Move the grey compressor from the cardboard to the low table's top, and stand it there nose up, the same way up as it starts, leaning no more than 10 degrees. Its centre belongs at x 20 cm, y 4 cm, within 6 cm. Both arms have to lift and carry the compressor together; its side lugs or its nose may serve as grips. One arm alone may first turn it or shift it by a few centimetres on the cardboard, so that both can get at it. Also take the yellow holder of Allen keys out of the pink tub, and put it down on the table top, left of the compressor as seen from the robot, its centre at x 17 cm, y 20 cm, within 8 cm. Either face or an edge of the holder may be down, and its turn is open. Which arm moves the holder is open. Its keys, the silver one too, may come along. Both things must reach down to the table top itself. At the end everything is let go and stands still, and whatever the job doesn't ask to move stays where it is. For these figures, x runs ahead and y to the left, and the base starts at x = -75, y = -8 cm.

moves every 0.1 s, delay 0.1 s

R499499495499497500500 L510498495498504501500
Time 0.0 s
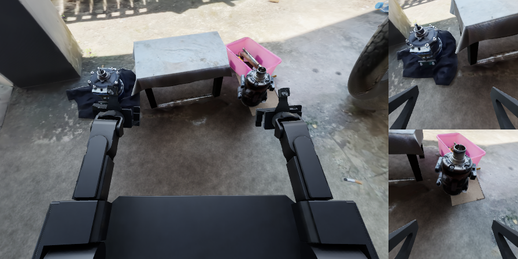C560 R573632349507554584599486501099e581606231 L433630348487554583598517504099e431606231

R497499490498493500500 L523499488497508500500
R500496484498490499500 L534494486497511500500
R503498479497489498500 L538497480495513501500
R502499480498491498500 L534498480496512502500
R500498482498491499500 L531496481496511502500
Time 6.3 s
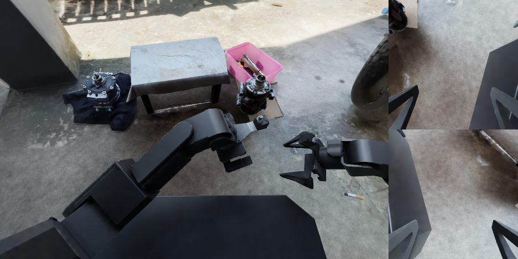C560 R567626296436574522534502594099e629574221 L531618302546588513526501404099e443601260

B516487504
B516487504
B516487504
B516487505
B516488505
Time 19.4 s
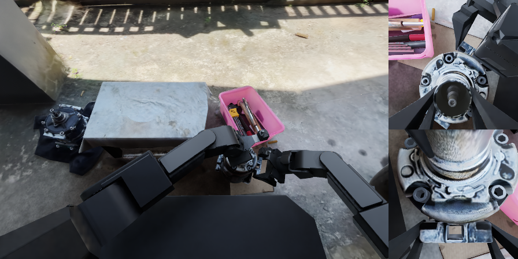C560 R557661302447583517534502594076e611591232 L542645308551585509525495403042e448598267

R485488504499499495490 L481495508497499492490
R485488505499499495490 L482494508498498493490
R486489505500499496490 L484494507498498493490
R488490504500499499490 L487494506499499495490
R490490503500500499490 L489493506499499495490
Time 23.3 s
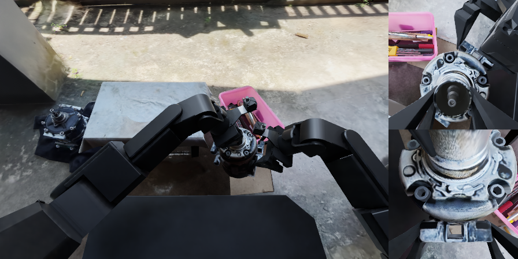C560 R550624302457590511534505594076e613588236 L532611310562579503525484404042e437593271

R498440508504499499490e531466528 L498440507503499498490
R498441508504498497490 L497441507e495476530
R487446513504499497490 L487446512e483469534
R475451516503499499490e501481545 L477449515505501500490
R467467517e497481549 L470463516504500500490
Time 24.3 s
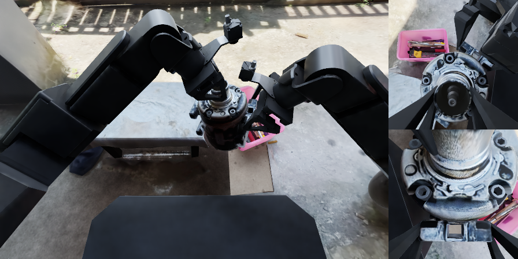C560 R531589313458590513533501595076e615572268 L513576320563577506524487404042e417571286

R464499524e475492536 L465499523e464468500
R463500524e476487538 L464499524
R467500525 L464500526
R467500525 L463501526499497500490e475476495
R464498526e471486534 L463499526499497500490e474472496
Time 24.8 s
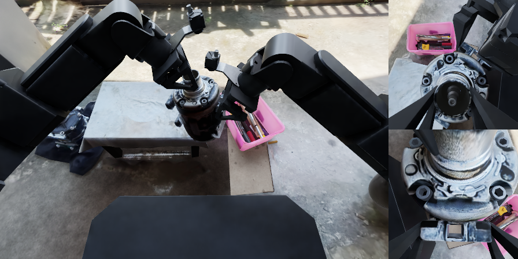C560 R515590320458590512532502595076e604570283 L497576328563577505523487404042e404561284

R463497527e473479535 L462497526
R466496527502501498490 L463497527501497499490
R466497526 L461499527500496499490
R463497525e468480529 L461498525499497499490e484480495
R461494527e468473532 L460495526500497499490e485477496
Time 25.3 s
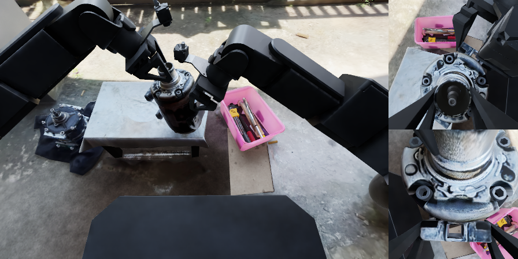C560 R496591328457590512532503595075e589565295 L479577336562578504522487403042e395551282

R463491529503501498490 L460493527500496499490
R464493528503502499490 L461494527500496499490
R462496526 L460497525499496499490
R462495527e462476522 L460497525499496499490
R463492528502501498490e462470523 L460494526500496498490
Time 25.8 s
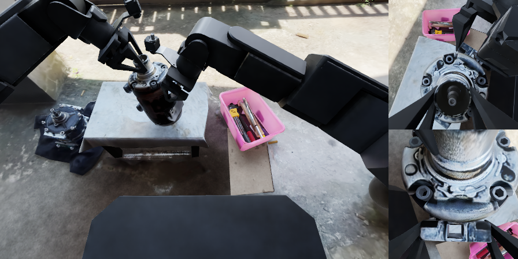C560 R482592336457589512532503595075e576559303 L464578343561579504522488403042e391545281

R463490529503501498490 L460492526500496498490e495480503
R462492529503502499490 L459493526500496498490e497479505
R466494524502502499490 L463495521500496499490
R476503520503502499490 L473505517500495499490
R482512518503502501490 L480513514500496500490
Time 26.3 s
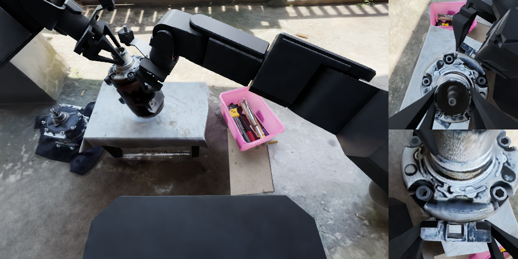C560 R467594344456589513532502595075e563554308 L449579351561579505523489403042e391541282

R492517513503502503490 L491516509501496502490
R503519507503503503490 L498517505501496504490
R511516503503503505490 L508513499501497504490
R512511501503502507490 L511507498502498505490
R512504501503501507490e520509493 L511500498503498506490
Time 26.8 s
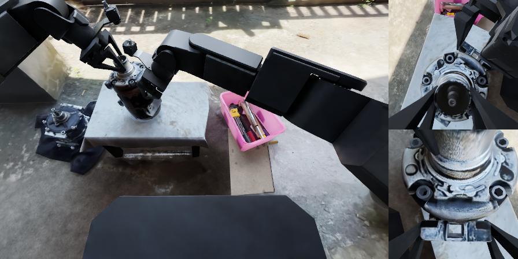C560 R467601344448584517532501595075e565558306 L451585351553585509525495403042e391542282

R512505501503502507490 L510500497503498506490
R512505501504502507490 L511500497503499506490
R511506500504502508490 L512500497503499507490
R510505502503502506490 L509499498502499506490e501495503
R509504502502502505490 L508499499502499505490e501493504
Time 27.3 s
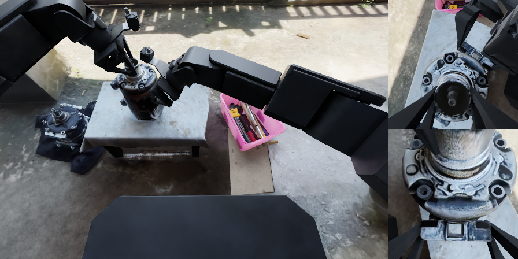C560 R473604342437575521532500595075e574563302 L459586348542590513526502404042e392543282

R504502504501502503525 L501499502502499504531
R501502504501502500525 L499498502501500501531
R500503505500502499522 L495501502499499501527
R505516505499503495505 L490526494494498504508
R506519506499503494500 L489535491492498504500
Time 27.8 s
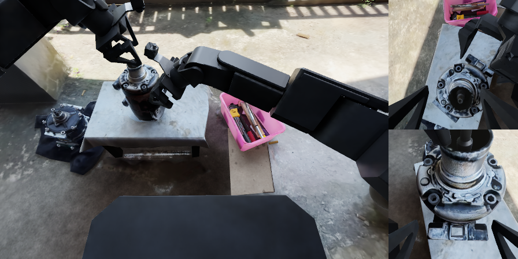C560 R472599342431569522531501595098e577564301 L462576351543588521525511404071e392540284

R506520505499502494500 L489535490492498504500
R505516505499503496500 L491528492493498503500
R516503501498503497500 L490510495495499502528
R523489494498501498500 L489492497498499501528
R533486497497504499500 L486483493500497500516
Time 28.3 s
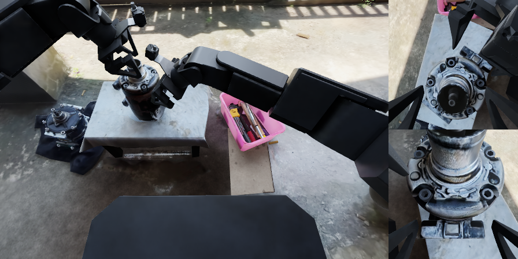C560 R475600342435573522532501595098e578564300 L461583348541590514525504403097e391540282

R541492504495508497500 L477481490501495500500
R537496505494508497500 L476480489502496500500e478479481
R533504507494508497500 L475490486502493499500e476484475
R533511509492509496500 L473500479502491499500
R531515510492509496500 L475506477501492499500
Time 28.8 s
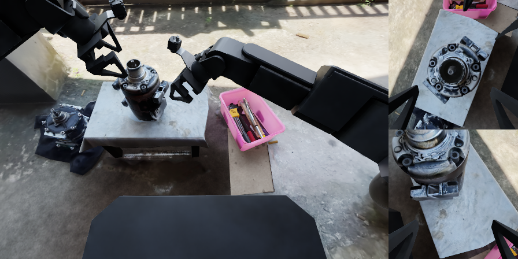C560 R492599345443579521546509589098e588563298 L449578342541588521539504408098e382536272

R534518513492511496500e511507491 L475514474500492499500
R537522513490512495500e510507490 L477512476502490498500
R534522510490511496500 L476512476501491499500
R536523510490512495464 L475512476500491500500
R538522512490513495464 L476512477501490499500
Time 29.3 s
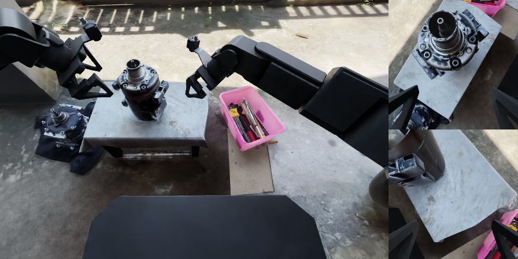C560 R504605350451585519559516579085e591563296 L440584333541587529553503415098e374535257

R535522510491511495478 L478511477501492499500
R537523510490511495500 L475513476500491500500
R538523510489512495500 L475512477502490499500
R537521512491511495500 L476512476501492499500
R539520511491511495500 L475512475499491500500
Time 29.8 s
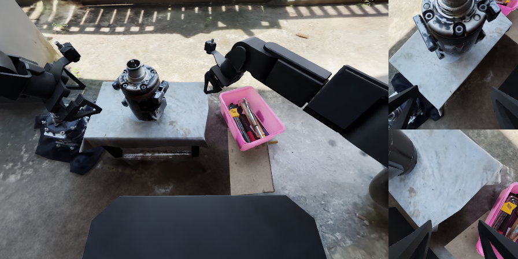C560 R517613355460591513572522566061e593563295 L429592323539584538567502426098e369529244

R541519511491512495500 L477511477500490499500
R539518510492512495500 L479513475499492499500
R540520507492512495500 L480512477499493500500
R540520505491511495500 L483512479499493500500
R543521504491512495500 L484512478498494499500
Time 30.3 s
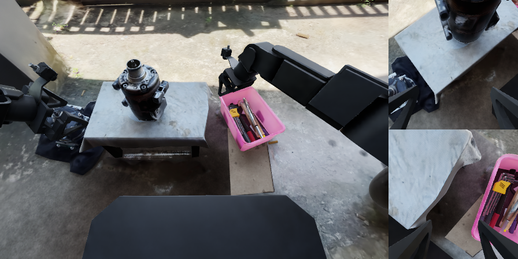C560 R533623358469595504584525548061e595562295 L419597315535581547578502438098e366522235

R545522502492512495500 L486510481498495500500
R544522498492511495500 L487508484498496500500
R543522496492510495500 L492506486498497499500
R531516496494507497500 L493505489498497500500
R531518492495507498500 L496502492
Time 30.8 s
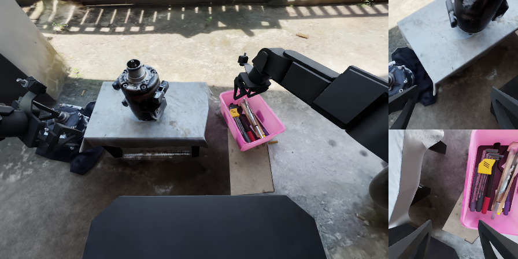C560 R547629359475597499591523535061e597562294 L415600311533581549582501443098e366518232

R534522487494507497500e512498493 L499500494
R541528482492508496500e514499491 L498501495
R535522486494505495500 L497501495
R530520484495505497500 L497501495
R529523480495505498500 L498500496
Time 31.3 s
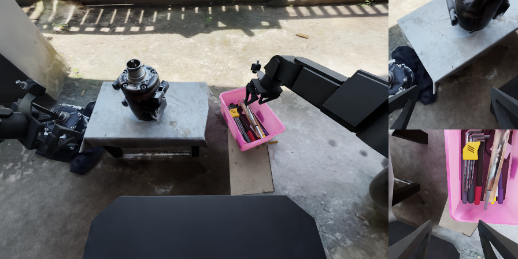C560 R558635356477597495594523526061e601561291 L414600310533581548582501443099e366518232

R536529475494506497500 L500500497
R530523480495505497500
R529520481495505497500
R529520481496505498500
R536525476495506497500
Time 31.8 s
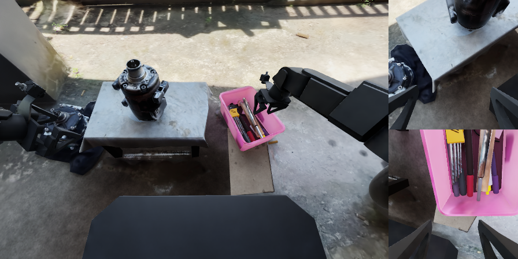C560 R568643350479597491596522519061e604563288 L415600309533582548582500443098e366517232

R531522478495505497500
R529520480495505498500
R527519481495505498500e507499494
R532521479495505497500e508500493
R534520479495504495500
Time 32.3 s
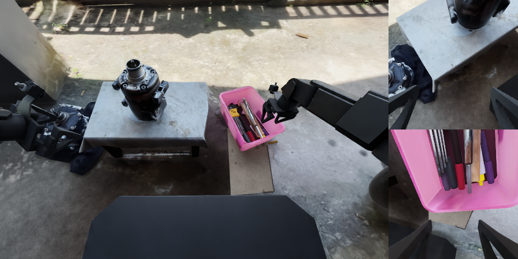C560 R578651343480597486597521512061e607564285 L414600309533582548582500443099e366517232

R523514485497503497500
R518512486497502498500
R517511486497503498500
R520512486497503498500
R519512486497502498500
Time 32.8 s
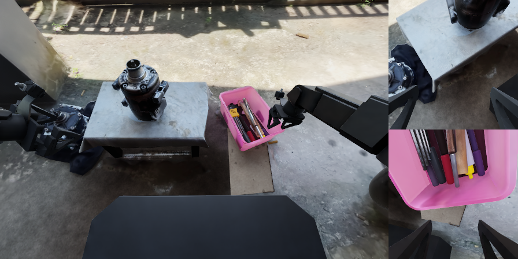C560 R583655340482597485598520509061e608565283 L414600309533582548582500443099e366517232

R518511487497503498500
R516509487498503498500
R515510487497503498500
R515510486497502499500
R513508489498502499500
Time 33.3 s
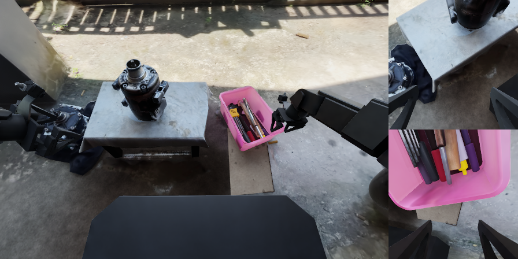C560 R587657338482597484598519507061e609565283 L414600309533582548582500443099e366517232

R510506490498502499500
R510505491498502499500
R509505491
R510505491
R509505491
R508504493
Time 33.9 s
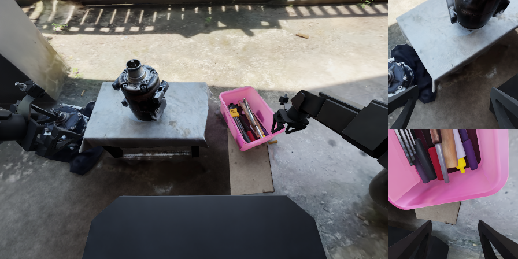C560 R589658336483597483598519506061e609566282 L414600309533582548582500443099e366517232

R504502496
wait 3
B505500505
B510501511
B515501516
B518502517
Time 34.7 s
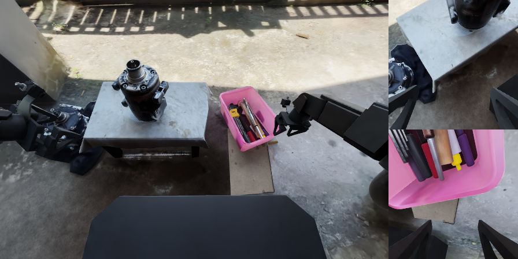C560 R590659335483597482598518505061e609566282 L414600309533582548582500443099e366517232

R498498502 B520503519
R498498502 B520504519
R498498502 B520504519
R498498502 B520504519
R498498502 B520503519
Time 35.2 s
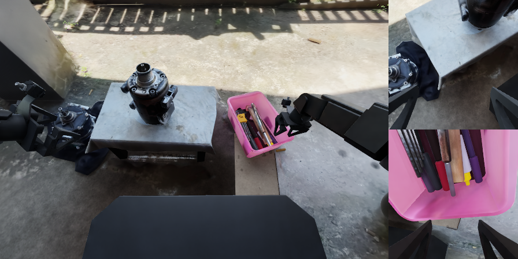C560 R590659335483597482598518505061e610566281 L414600309533582548582500443099e366517232

R498498502 B520503519
R499498502 B520503519
R500498501 B520504519
R500499501 B520504519
B520504519
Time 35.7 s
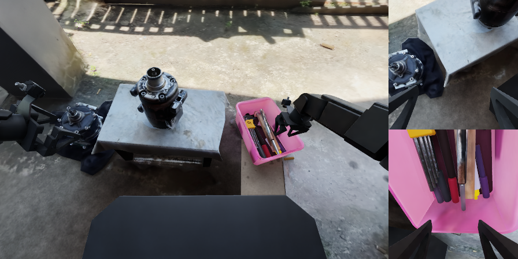C560 R590659335483597482598518505061e610566281 L414600309533582548582500443099e366517232

B520504518
B520503518
B520503519
B520503519
B520503519
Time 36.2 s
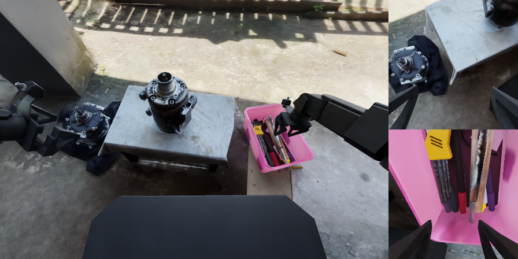C560 R590659335483597482598518505061e609566281 L415600309533582548582500443099e366517232

B520504519
B520504519
B520504519
B520504519
B520503518
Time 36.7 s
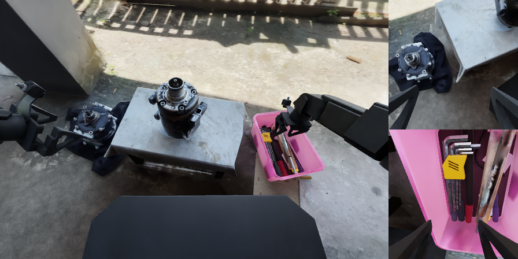C560 R590659335483597482598518504061e610566281 L415600309533582548582500443099e366517232

B520503518
B515502513
B510502508
B506502504
hold
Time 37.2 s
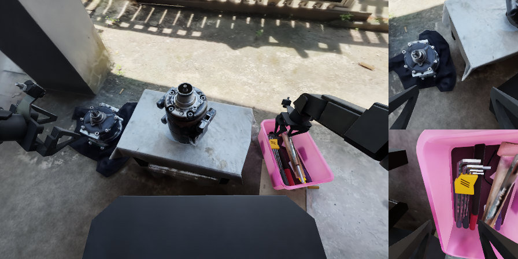C560 R590659335483597482598518504061e610566281 L415600309533582548582500443099e366517232

hold
hold
hold
R502503499503500500500
R503506498507501500500
R507510493510502500500
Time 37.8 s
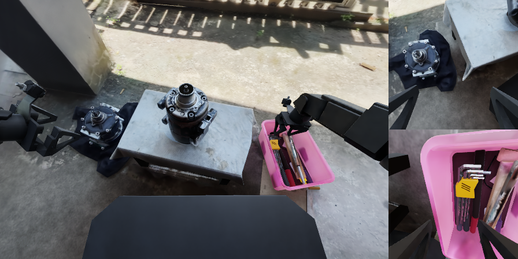C560 R590660337483598488598518505061e611567279 L415600309533582548582500443099e366517232

R511515486512501500500
R516517484513502499500
R514517486514503500500
R506524491512501501500
R502530493508500500500
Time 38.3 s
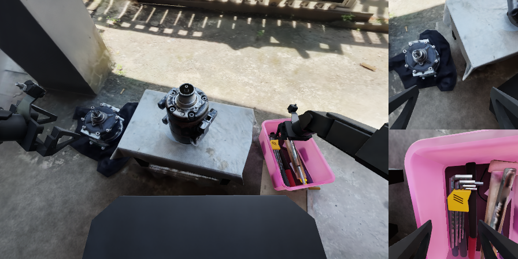C560 R594669335481597515598518506061e614570272 L415600309533582548582500443099e366517232

R505526495503502499500
R500524495
R501522497
R501520499
R503510500
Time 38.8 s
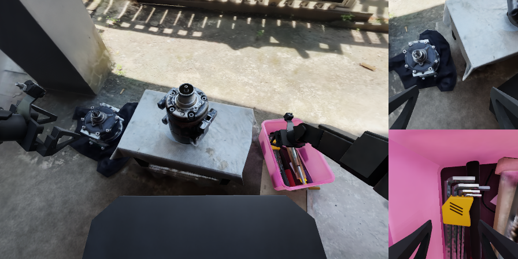C560 R593680334481597518598519504061e608576273 L415600309533582548582500443099e366517232

R505505503
R504504507
R502505507
R499501507
R501500506
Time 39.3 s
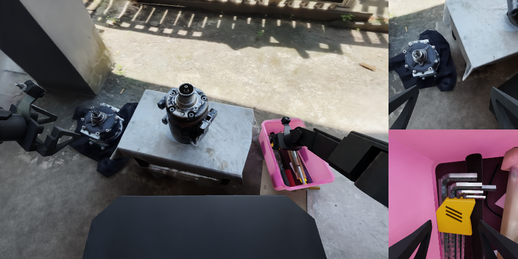C560 R592685333481597517598518503061e602578277 L415600309533582548582500443099e366517232

R503501506
R502503507
R500503507
R502500506
R501499502
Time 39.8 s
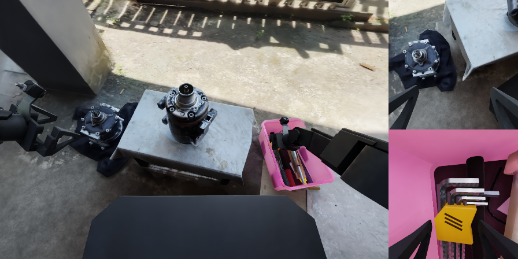C560 R593686335481597518598518503061e597578280 L415600309533582548582500443099e366517232

hold
hold
hold
R500499501500499499460
R500500501500499500460
R500491500500500500460
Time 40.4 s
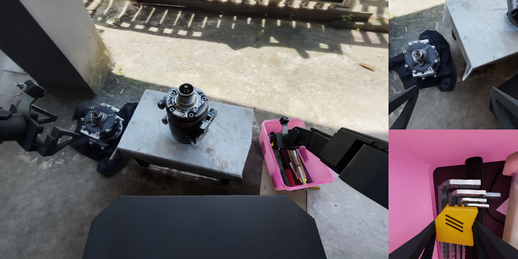C560 R593686335483597517599516503046e600577278 L415600309533582548582500443099e366517232

R502482500500500499460
R500466501503497503460
R505460498502499502460
R499448500503499503490
R493439504503498503490
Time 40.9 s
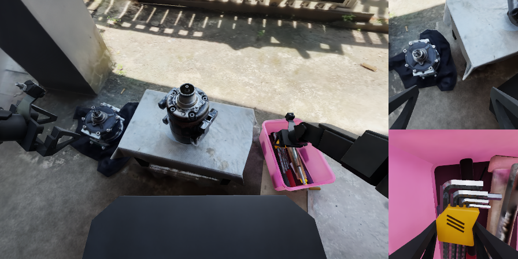C560 R597671333487598516599513502046e614572270 L415600309533582548582500443099e366517232

R481435507505496504490
R475436508506497503490
R467439507506497503490e518488484
R463441507507496502490e512492487
R459445501508496503490
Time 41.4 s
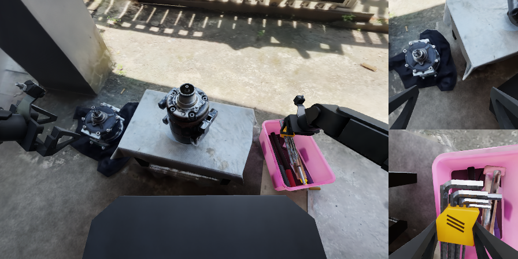C560 R588646335486597520599513503046e625564264 L414600309533582548582500443099e366517232

R459448494507495503490
R458453486508496503490
R456458482509496504490
R457468477506494505490
R463475478505495504490
